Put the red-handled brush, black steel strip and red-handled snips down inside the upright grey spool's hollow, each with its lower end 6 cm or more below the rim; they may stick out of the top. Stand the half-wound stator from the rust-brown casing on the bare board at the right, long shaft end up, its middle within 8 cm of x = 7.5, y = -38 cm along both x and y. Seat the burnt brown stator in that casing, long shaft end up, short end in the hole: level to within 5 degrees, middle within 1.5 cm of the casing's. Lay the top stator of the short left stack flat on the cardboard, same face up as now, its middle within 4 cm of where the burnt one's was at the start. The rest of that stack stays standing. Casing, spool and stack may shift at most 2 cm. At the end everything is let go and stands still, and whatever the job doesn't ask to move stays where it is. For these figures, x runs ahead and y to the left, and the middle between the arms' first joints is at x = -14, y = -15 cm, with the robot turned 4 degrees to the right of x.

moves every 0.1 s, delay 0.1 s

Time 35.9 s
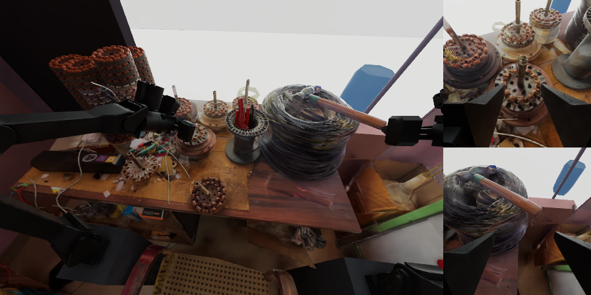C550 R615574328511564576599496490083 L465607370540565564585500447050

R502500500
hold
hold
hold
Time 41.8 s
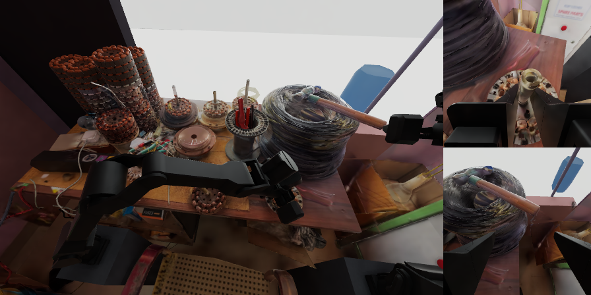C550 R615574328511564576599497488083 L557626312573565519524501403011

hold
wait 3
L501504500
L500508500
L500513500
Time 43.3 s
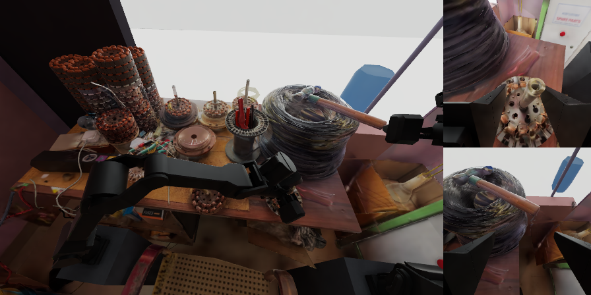C550 R615574328511564576599497488083 L558627312576561520524501403045

L497511500
L498508499
L499505500
L500503500
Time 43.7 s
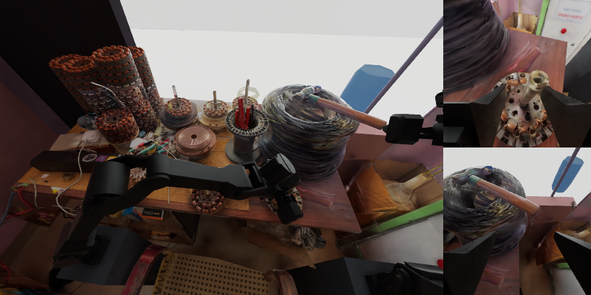C550 R615574328511564576599497488083 L557629312575563519525501403045

L499501500
hold
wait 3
L495497499
L490493497
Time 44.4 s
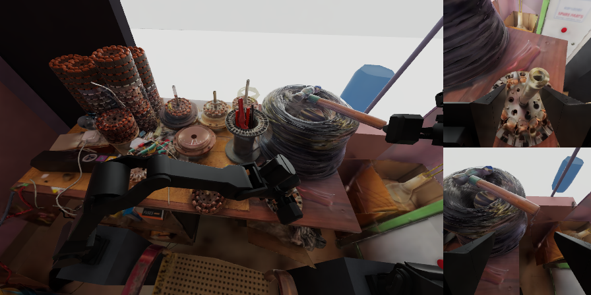C550 R615574328511564576599497488083 L556629312575564519525501403045

L479482495
L469474493
L461467493
L458465492499499500500
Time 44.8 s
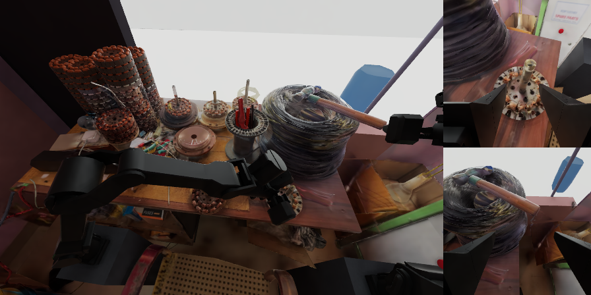C550 R615574328511564576599497488083 L543618309575563520525501403045

L454466494498498499500
L452468495499497499500
L449473497499496499500
L448476498499496500500
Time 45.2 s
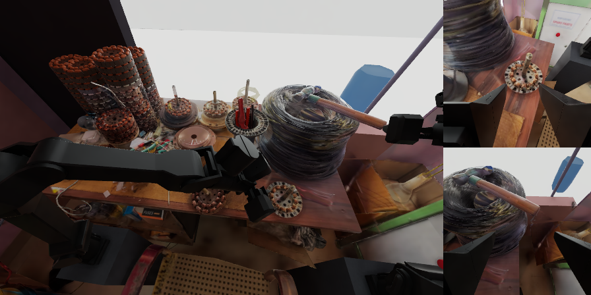C550 R615574328511564576599497488083 L524605308575563522529498404045

L446482499499496500500
L444485501499495499500
L443492502498494499500
L442496502498493499500
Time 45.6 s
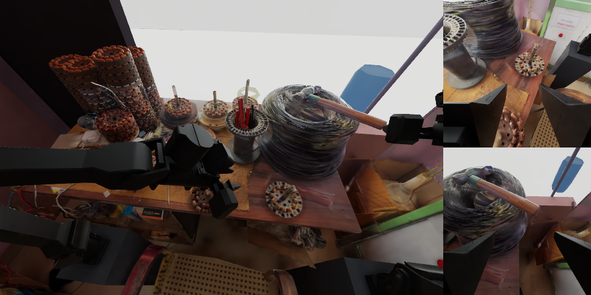C550 R615574328511564576599497488083 L502599308573562527537497407045

L444506502498492499505
L444514503499491499505
L455525503499492499500
L465532501499494499500
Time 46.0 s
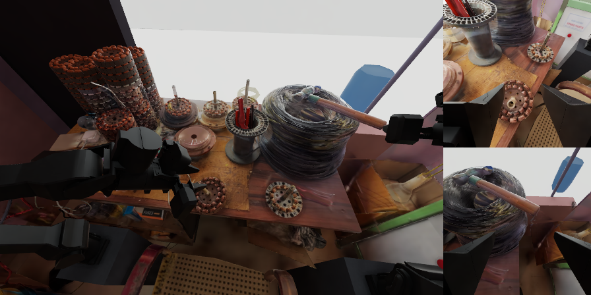C550 R615574328511564576599497488083 L483604309571562533546495411050

L479528500499496499500
L489519500
L497508500
L499502500
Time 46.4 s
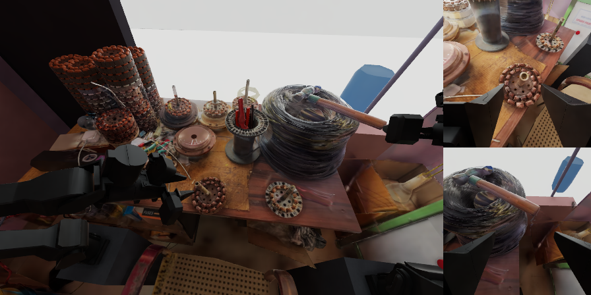C550 R615574328511564576599497488083 L477612309570562535550493413050

hold
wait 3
L505506502
L511512503500500501500
L518522505500501502500
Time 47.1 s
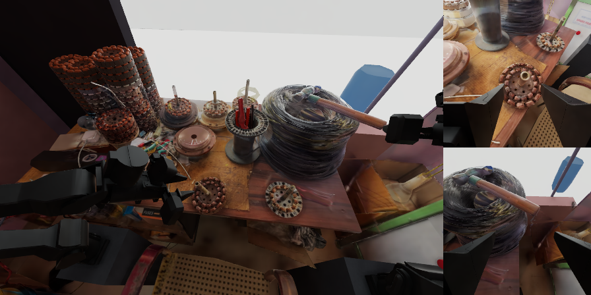C550 R615574328511564576599497488083 L480615310570562535549494413050

L524527507
L521524508
L516517507
L510510505500500501460
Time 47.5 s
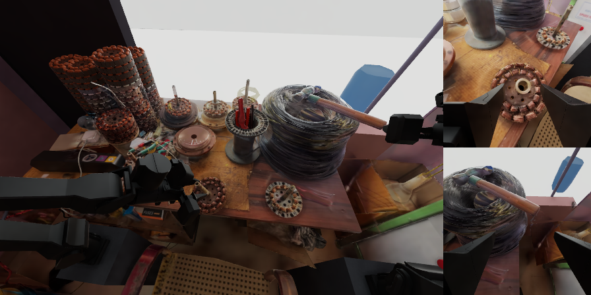C550 R615574328511564576599497488083 L487624313570563534548494413042

L506505503500500501460
L503502502500500500466
L501501500499500500487
L500501499499500501489
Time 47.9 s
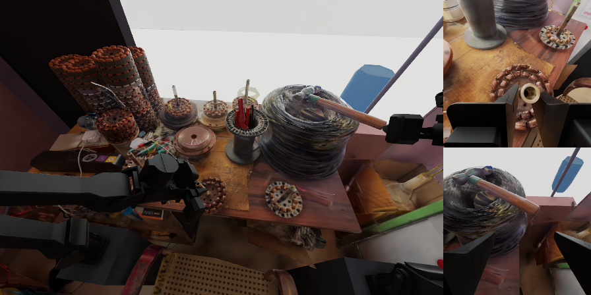C550 R615574328511564576599497488083 L488624314569563535549495413012

L500501499500500500489
L500501499500500500489
hold
hold
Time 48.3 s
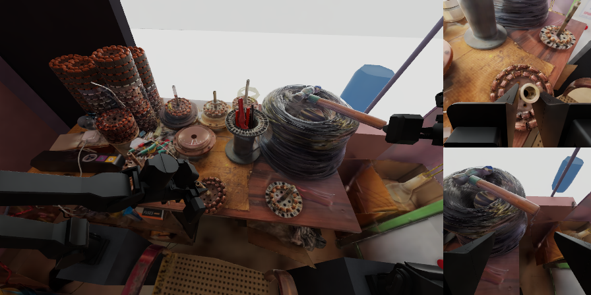C550 R615574328511564576599497488083 L488624314569563536549495413012

hold
hold
L503494501499500503490
L506487502498500507490
L509478504495500515490
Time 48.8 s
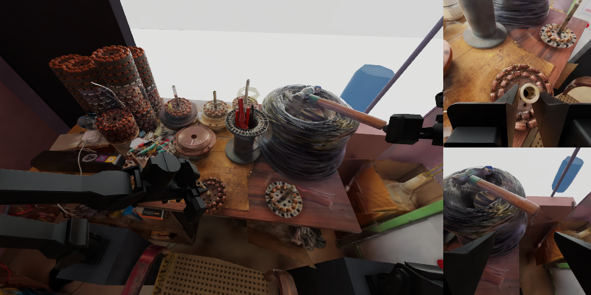C550 R615574328511564576599497488083 L489624313562572532549496413011

L509473505493500521490
L503463510496498514490
L495460515499497505490
L479465528501492501490
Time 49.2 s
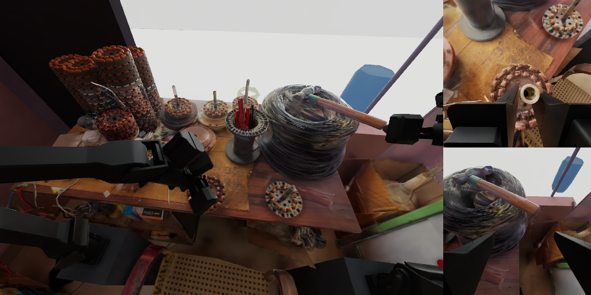C550 R615574328511564576599497488083 L489614315547584527551499414011

L468467539502487499490
L462474545502484498490
L460479547502483498490
L460484547502483498490
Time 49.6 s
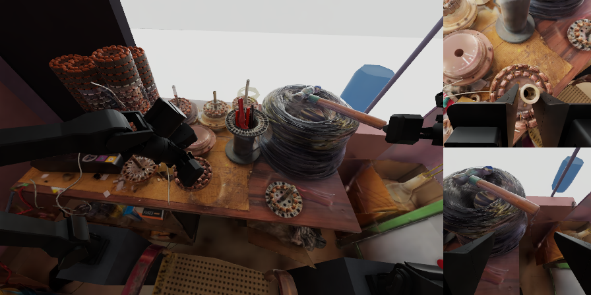C550 R615574328511564576599497488083 L475606332540584536567500426011

L459487548502483499490
L462488545503484499490
L465489542503485499490
L475492529502490499490
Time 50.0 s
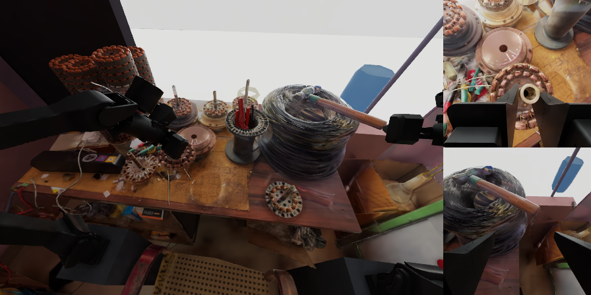C550 R615574328511564576599497488083 L459604348531584544582500443011

L484492520502494499490
L494492510503497499490
L499492505503499499490
L501493503
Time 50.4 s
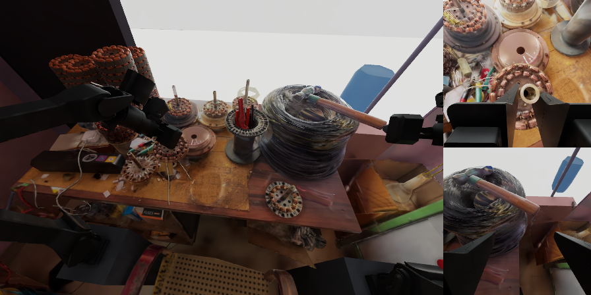C550 R615574328511564576599497488083 L455604353529584545585500447011

L500493503
L500493503
L500493503
L500494502
L500496501
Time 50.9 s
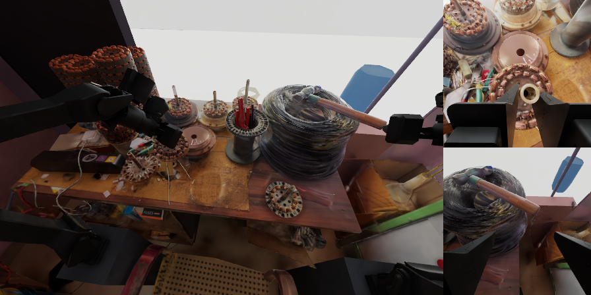C550 R615574328511564576599497488083 L456602353529583547585500447011

hold
hold
hold
L504500505
L506500511
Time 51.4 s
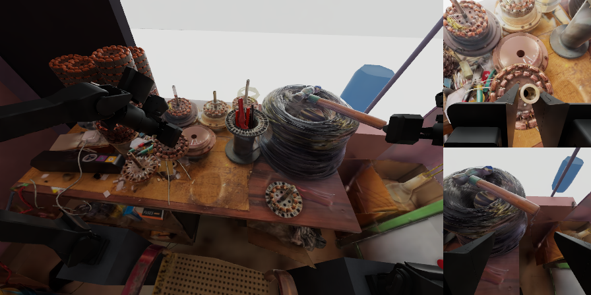C550 R615574328511564576599497488083 L456602354529583547585500447011

L514499523
L521499532
L525499538
L525499539
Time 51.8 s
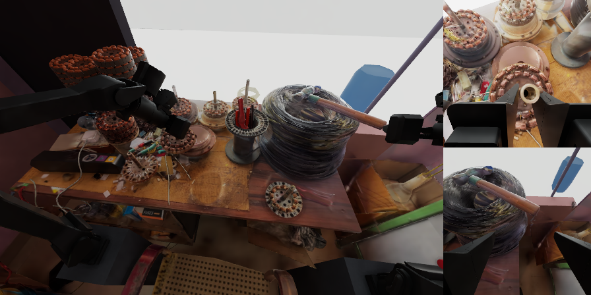C550 R615574328511564576599497488083 L465603368529583547585500447011

L523500535500500499490
L520502531
L512509519
L506515509
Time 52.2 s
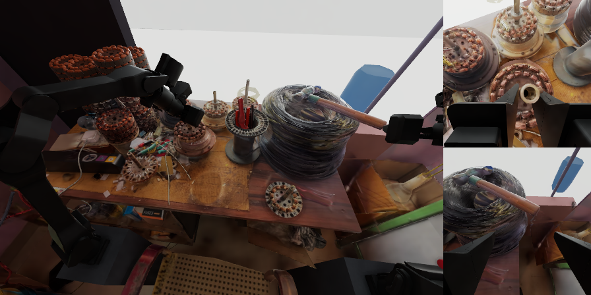C550 R615574328511564576599497488083 L471605378529583547585500447011

L502518502
L501518500
L500515500
L500512499
